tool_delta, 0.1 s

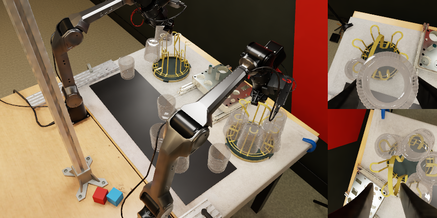R 339 687 700, 36 90 26, -45 41 -79, 37. L -1 670 1084, 32 84 45, 81 1 -59, 70. Camera 969, 0 74 68, 100 0 0

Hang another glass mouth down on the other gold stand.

R493502512498495500499 L511496492501503496459
